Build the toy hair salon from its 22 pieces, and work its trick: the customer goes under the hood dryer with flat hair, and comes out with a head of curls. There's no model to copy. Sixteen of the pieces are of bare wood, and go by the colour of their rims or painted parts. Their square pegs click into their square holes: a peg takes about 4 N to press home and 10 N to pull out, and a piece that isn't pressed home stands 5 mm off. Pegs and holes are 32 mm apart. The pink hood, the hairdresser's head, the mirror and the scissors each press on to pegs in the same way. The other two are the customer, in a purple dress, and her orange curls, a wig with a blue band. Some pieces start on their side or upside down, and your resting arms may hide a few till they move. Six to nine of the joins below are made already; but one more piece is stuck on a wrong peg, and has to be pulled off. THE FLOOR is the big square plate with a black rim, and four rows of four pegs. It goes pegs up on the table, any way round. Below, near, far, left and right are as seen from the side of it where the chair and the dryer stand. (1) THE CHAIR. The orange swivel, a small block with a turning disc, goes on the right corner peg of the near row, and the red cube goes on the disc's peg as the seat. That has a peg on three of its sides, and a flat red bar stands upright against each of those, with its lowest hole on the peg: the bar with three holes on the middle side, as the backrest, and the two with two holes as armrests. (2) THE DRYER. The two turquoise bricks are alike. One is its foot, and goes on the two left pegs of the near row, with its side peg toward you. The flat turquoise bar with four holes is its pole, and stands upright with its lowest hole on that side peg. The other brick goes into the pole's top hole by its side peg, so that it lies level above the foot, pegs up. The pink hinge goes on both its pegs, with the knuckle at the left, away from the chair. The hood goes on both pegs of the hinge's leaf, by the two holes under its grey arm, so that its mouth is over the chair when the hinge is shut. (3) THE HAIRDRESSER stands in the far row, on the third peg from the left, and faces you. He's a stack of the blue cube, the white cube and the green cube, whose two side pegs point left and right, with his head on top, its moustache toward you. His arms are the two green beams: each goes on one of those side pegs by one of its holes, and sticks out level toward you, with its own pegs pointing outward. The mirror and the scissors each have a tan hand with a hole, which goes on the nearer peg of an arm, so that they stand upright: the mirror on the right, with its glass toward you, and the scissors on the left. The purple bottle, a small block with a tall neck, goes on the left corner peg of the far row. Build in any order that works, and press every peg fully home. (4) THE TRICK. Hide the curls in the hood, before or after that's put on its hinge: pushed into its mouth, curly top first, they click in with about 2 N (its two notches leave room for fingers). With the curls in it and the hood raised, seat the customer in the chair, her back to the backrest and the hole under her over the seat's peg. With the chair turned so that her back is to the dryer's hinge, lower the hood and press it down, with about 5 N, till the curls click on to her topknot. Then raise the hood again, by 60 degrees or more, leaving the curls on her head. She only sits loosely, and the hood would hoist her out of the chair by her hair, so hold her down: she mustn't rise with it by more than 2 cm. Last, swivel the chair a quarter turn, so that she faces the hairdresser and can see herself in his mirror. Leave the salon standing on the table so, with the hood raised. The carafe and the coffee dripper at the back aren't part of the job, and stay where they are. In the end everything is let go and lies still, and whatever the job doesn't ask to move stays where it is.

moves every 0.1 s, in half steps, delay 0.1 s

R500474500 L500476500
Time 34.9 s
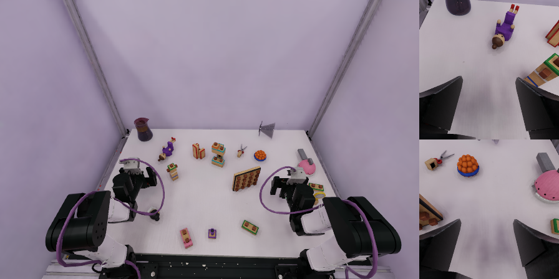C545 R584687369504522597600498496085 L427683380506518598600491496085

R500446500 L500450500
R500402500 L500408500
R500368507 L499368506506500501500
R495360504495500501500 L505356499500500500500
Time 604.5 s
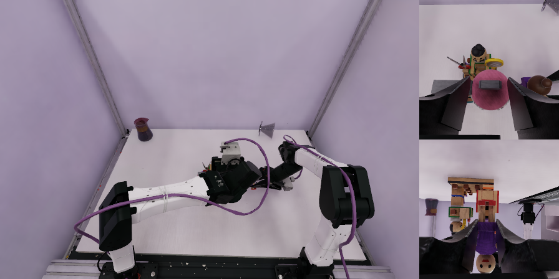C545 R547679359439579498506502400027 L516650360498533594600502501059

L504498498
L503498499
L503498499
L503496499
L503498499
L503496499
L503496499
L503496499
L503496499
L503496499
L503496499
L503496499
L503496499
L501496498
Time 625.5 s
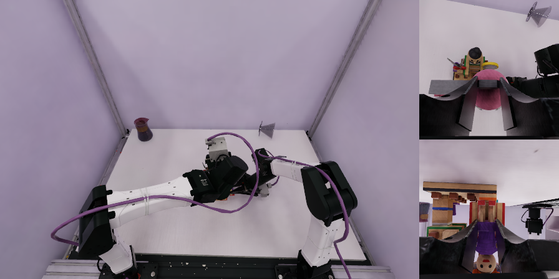C545 R525691358438578497507502400027 L513645360506533594598482499033

L503522499499496530490
L504518500499496525490
L507516500500498521490
L506526497497500521490
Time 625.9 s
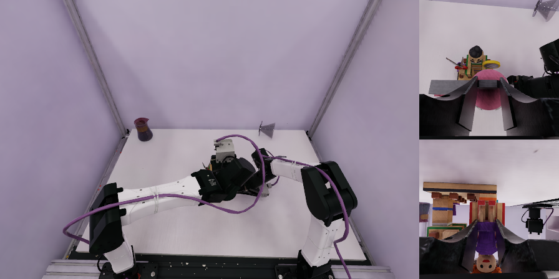C545 R525691358438578497507502400027 L515647361503533594600492500033

L503536495494502522490
L500542493493502524490
L498548492491504525490
L497554489490504526490
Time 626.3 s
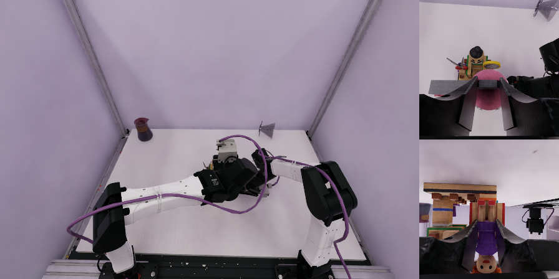C545 R525691358438578497506501400027 L516647361502533595600494500033

L497560489487504527490
L496564486486506529490
L495570485483506529490
L495570485483506529490
L492570486483506529490
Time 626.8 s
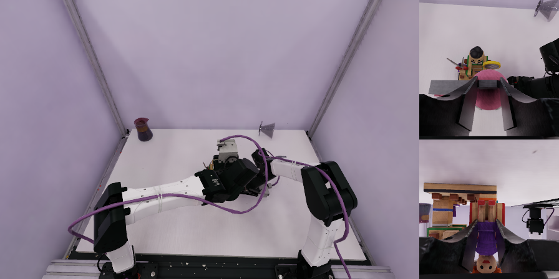C545 R525691358438578497506501400027 L516647361502532595600494500033

L492568486485506530490
L492568486484506528490
L492568486484506528490
L492566486484506528490
L492566486484506528490
L492566486484506528490
L492566486484506528490
L492566486484506528490
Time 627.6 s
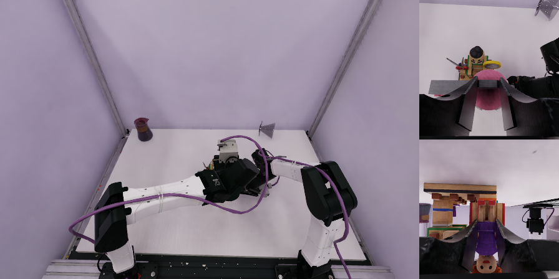C545 R525691358438578497506501400027 L516647361501533594600496500033

L492560486486506524490
L492546486487504518490
L490546485487504518490
L490546485487504518490
R501492505503500495490 L485550487486504520490
R503486511505500491490 L479552484486504524490
R503484511505500491490 L478554485486504524490
R503480515508502493490 L475556483485502526490
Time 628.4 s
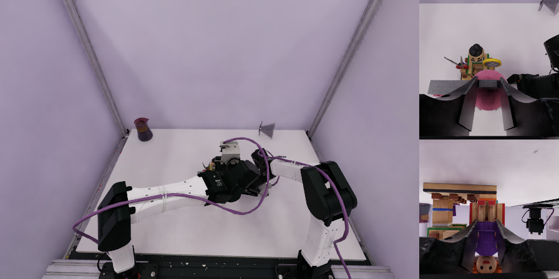C545 R525691358438579497507501400027 L516649361500534594600500500033

R502476520509502496490 L471560483483502529490
R502474520510502499490 L468560484485502530490
R502474520510502499490 L471560483485502530490
R502474520510502499490 L470560485486502529490
R502476517508502498490 L471558483484502528490
R501480514506502497490 L471560483484502528490
R501484510506502497490 L471560483484502528490
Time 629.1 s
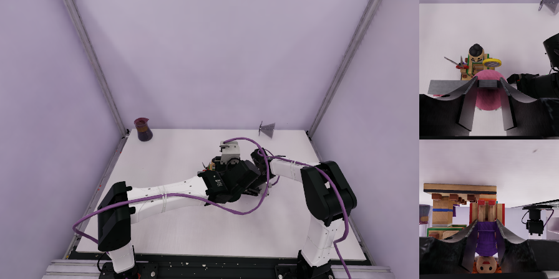C545 R525691358440580497507501400027 L516649361500534594600500500033

R502486508505500496490 L471560483486502529490
R502486508 L471560483486502529490
R502486508 L471558483486502529490
R502486508 L470560485484502528490
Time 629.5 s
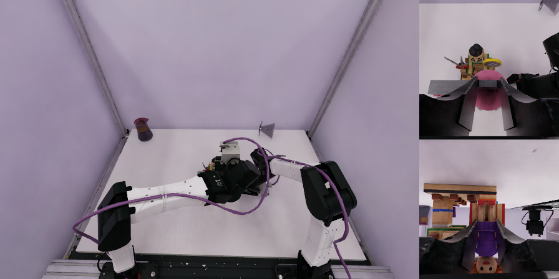C545 R525691358440580497507501400027 L516649361500534594600500500033

R502486508 L471560483484502528490
R502486508 L471560483484502528490
R500486507 L471558483484502528490
R500488507 L471558483486502529490
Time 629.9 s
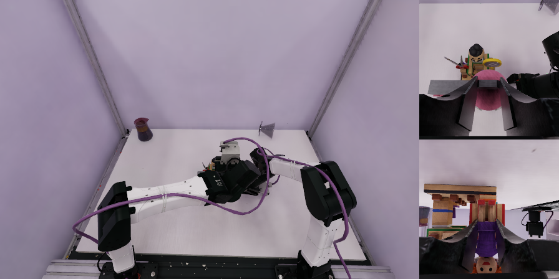C545 R525691358442581496507501400027 L516649361500534594600500500033

R500488507 L471558483486502529490
R500488507 L471558483484502528490
R503496502503502499490 L468538488491498525490
R508506498499502495490 L465516493496494519490
R512514495498502492490 L466492499501490510490
R514520492496502491490 L469470505506488501490
R513520494496502491490 L471458506508488493490
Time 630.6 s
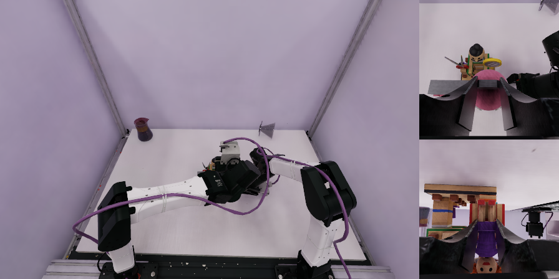C545 R525691358443582497508501400027 L516649360500534594600500500033

R515520495496502491490 L473448507511488485490
R513520494496502491490 L475438507512490475490
R513520494496502491490 L478428506513490466490
R513520494496502491490 L479422504512492456490
R513520494496502491490 L481416505511494449490
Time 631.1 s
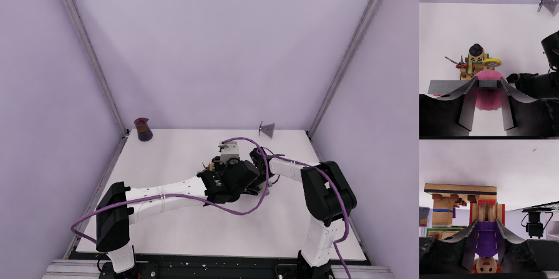C545 R525691358443582497508501400027 L516649360501533594600497500034

R513520494496502491490 L478418506510494446490
R513520494496502491490 L476420505510496443490
R513520494496502491490 L482426503508498442490
R513520494496502491490 L490434501505500443490
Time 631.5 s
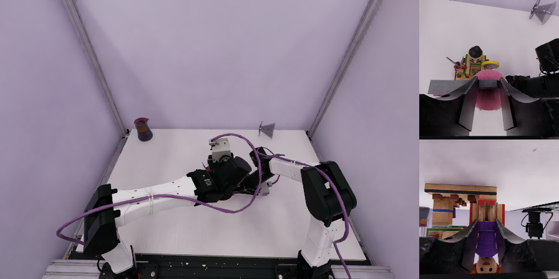C545 R525691358443582497508502400027 L513645360506533594599483500034

R513520494495502493490 L487438502503500439490
R513520494495502493490 L484442500501502438490
R511512497498502496490 L478444499501502434490
R508504498499502497490 L477450496499504433490
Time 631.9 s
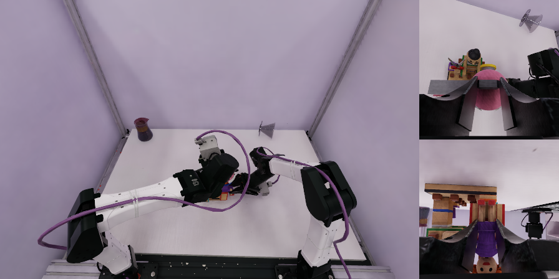C545 R525691358443582497508502400027 L510641361512532594594466500034

R504498500500502500490 L479454497498504435490
R502490504502502504490 L479456497498504435490
R501492503 L478460499497504436490
R501492503 L476460498499504437490
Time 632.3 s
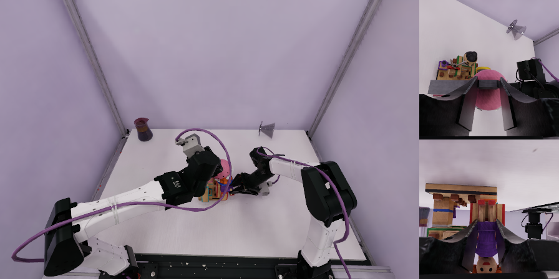C545 R525691358443582497508502400027 L504637361519528594583445500034

R502492501 L477462496498504439490
R500492500 L475464495499504442490
R500492500 L476466493499506442490
R500492500 L474468492499506442490
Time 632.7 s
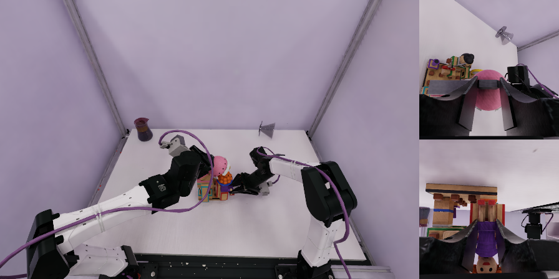C545 R525691358443582498508502400027 L499635361524524594570428500033

R500492500 L474470492499506442490
R500492500 L476472493500506444490
R500492500 L477472492499506446490
R500492500 L477474492500506447490
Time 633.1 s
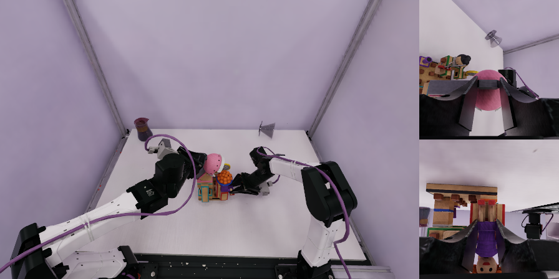C545 R525691358444583498508502400027 L493634361528519594554416501033

R500494500 L475474491500506447490
R500494500 L474476490500506447490
R500494500 L475478491501506450490
R500494500 L475480491501506450490
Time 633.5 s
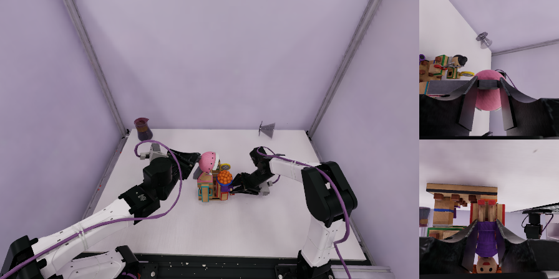C545 R525691358444583498508503400027 L488634362530514594538407501033

R500494500 L477484492502506457490
R500494500 L479486493502504464490
R501494498 L483488493500504472490
R498494499 L488490493501504478490
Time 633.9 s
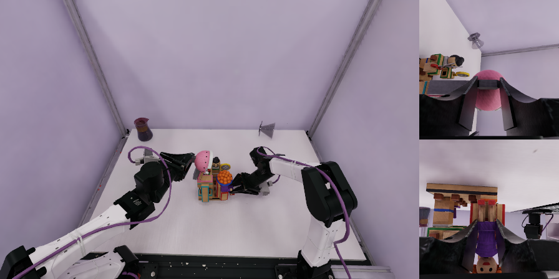C545 R525691358444583498508503400027 L483634362532509594524403502033

R497494498 L488494493499502481490
R497496498 L488498493500502484490
R497496498 L485500494498500487490
R497496498 L487502495499500490490
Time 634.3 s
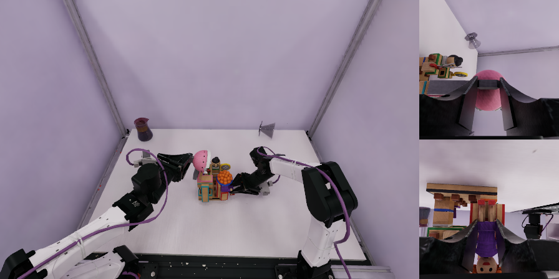C545 R525691358444583498507503400027 L482635362532508594518402502033

R497496498 L490500494498500492490
R497496498 L491500495500500493490
R497496498 L491500495500500493490
R497496498 L491500495499500495490
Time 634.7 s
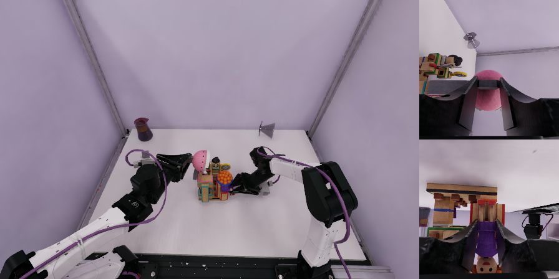C545 R525691358444583498507503400027 L481635362532507594517401502033

R497496498 L492500493
R497496498 L492500493
R497496498 L491500495
R497496498 L492500493
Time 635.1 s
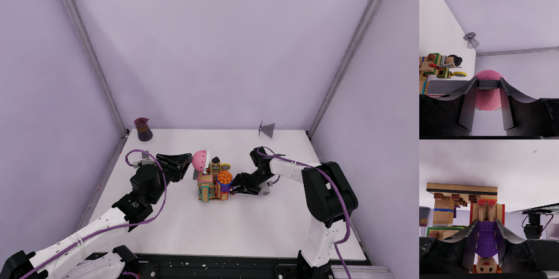C545 R525691358444583498507503400027 L481635362532507594516401502033

R497496498 L492500493
R497496498 L491500495
R497496498 L492500493
R498496499 L492500493
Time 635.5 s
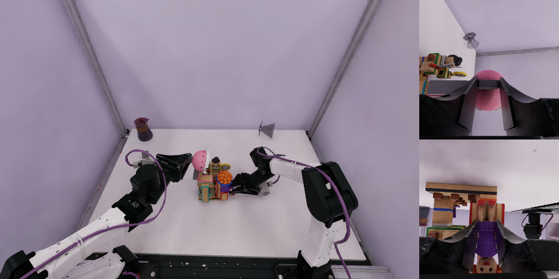C545 R525690358443582498508503400027 L481635362532507594516401502033

L492500493
L491500495
L492500493
L493500496
L493500496
L493500496
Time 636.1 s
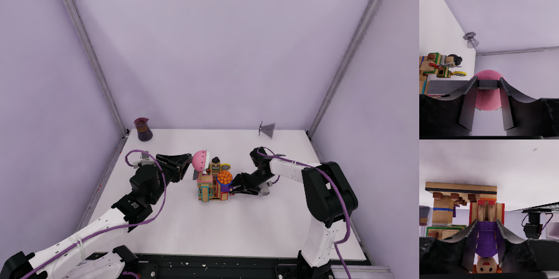C545 R525690358443582498508503400027 L481635361533507594516401502033

L493500496
L493500496
L493500496
L495500497
L496500500
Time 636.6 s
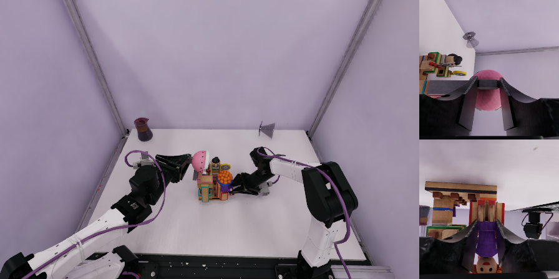C545 R525690358443582498508503400027 L481635361533507594515401502033

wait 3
R501504498
R501508498
R502508497
R502508497
R502508497498500499526
R502508497498500499526
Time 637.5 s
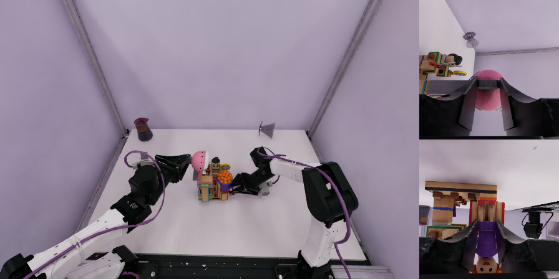C545 R525690358442582498507503400027 L481635361533507594515401503033

R502508497498500499525
R504510498
R505510499
R505512499
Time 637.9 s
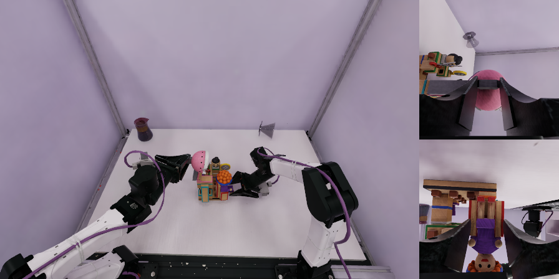C545 R524690358441581497508502400052 L481635361533507594514401503033

R505512499
R505512499
R505512499
R514506499
R522498501
R536494502
R543490502503498495500
R557490505511490493500
R566488510520484489500
